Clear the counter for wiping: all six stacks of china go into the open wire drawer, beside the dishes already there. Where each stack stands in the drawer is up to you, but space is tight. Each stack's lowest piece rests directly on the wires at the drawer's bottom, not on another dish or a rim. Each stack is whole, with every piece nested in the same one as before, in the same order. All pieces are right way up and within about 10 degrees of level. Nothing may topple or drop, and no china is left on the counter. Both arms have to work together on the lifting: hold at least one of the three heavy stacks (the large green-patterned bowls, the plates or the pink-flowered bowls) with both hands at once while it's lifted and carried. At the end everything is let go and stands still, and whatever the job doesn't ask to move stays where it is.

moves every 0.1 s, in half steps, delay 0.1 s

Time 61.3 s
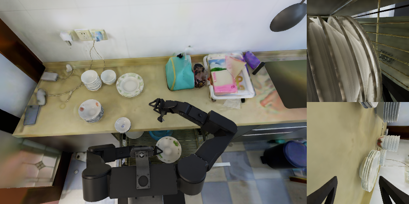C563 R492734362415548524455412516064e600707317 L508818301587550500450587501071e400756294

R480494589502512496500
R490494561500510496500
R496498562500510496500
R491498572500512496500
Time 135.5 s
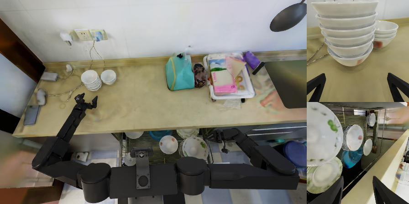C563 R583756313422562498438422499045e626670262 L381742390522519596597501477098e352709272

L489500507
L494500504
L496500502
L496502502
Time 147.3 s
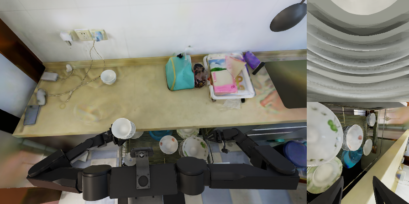C563 R583756313422562498438422499045e626670262 L454741322592507539539506408092e351712261

L562556416486524493490
L562562418486524495490
L559564428486522495490
L557568430486522495490
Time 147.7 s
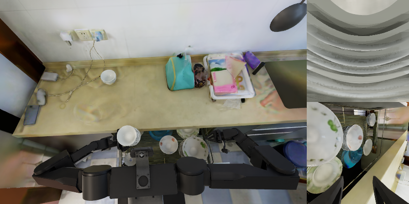C563 R583756313422562498438422499045e626670262 L463748312596507526525507404092e353718263

L542554443484514497490
L540558445484514497490
L546566443488520497490
L559580436486524497490
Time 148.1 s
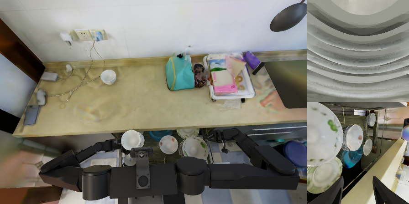C563 R583756313422562498438422499045e626670262 L468756307598508517516507402092e356725266

L548560445484518495490
L541558457486516495490
L545568457490520497490
L553582456488524499490
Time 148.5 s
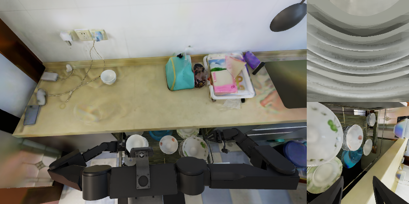C563 R583756313422562498438422499045e626670262 L474766302600508505505506400092e362733270

L545560457488518497490
L541560463490518497490
L541568461490522495490
L551584461488524497490e564560527
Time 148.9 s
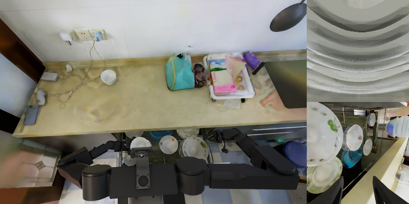C563 R583756313422562498438422499045e626670262 L479777301599508493492505400092e369740275

L543566461488516499490
L541564465488516499490
L541568461490520497490
L549586457488524499490
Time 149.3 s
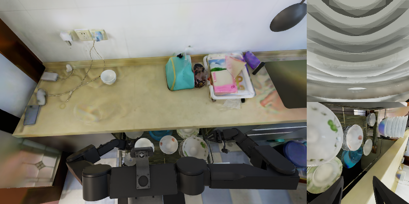C563 R583756313422562498438422499045e626670262 L484788301598509482482505402092e377746281

L541564455488518499490
L537566455490518501490
L537570453492524499490
L550584451490526501490
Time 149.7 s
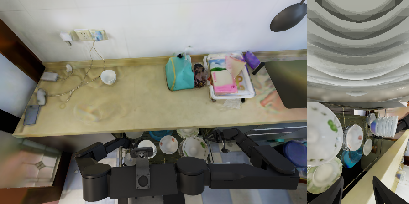C563 R583756313422562498438422499045e626670262 L488800300595509471471505404092e386750288

L542560451488518499490
L538560447488520499490
L534570438492526499490
L536566444492520503490
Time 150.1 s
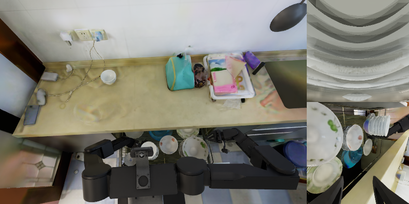C563 R583756313422562498438422499045e626670262 L492810299591508460459504409092e397754294

L534550444490514501490
L524544446492512499490
L522554445494510506490
L522552445492508505490
